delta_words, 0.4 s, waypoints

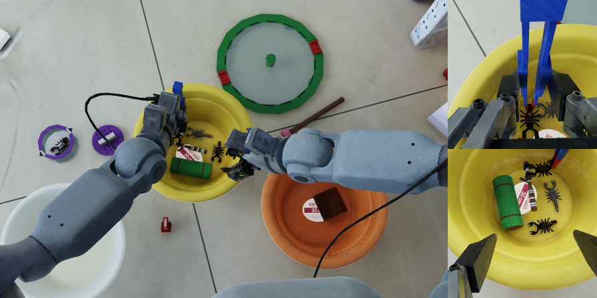R 11 1278 296, -50 84 21, 37 -1 93, 77. L -109 1287 421, 19 74 65, 97 -2 -25, 25. Camera 1433, 0 97 23, 100 0 0

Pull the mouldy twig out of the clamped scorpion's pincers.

R left 54 down 66 away 34 tipaway 3 ccw 9 tipleft 3 open 1 L right 1 up 1 away 1 tipaway 0 close 12
